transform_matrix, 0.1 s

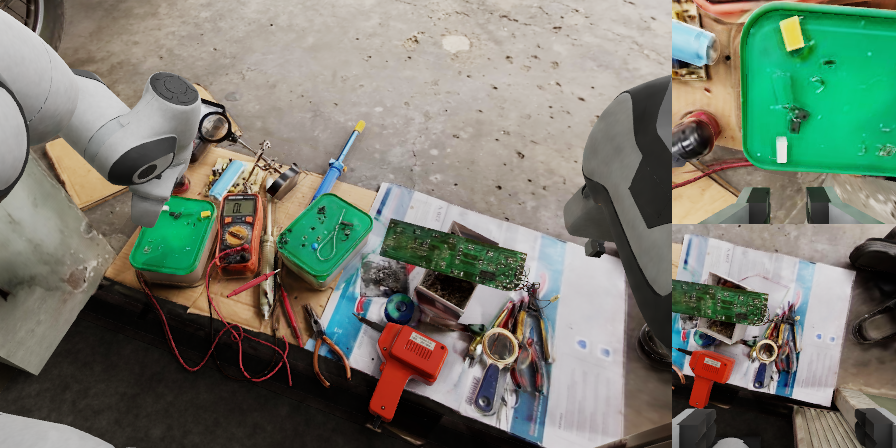R 324 -400 370, -1 3 -100, -3 -100 -3, 78. L 490 321 125, -3 40 -92, -100 -9 0, 20. Camera 6 -100 840, 54 8 -83, 15 -99 0
right matrix: 1.000 -0.028 -0.010 0.324 -0.028 -0.999 0.025 -0.400 -0.011 -0.025 -1.000 0.370; gripper: 0.078
left matrix: 0.080 -0.996 -0.033 0.490 -0.914 -0.086 0.396 0.321 -0.397 -0.002 -0.918 0.125; gripper: 0.020

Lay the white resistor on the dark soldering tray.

left matrix: 0.056 -0.998 -0.028 0.495 -0.912 -0.063 0.405 0.325 -0.406 0.003 -0.914 0.110; gripper: 0.022
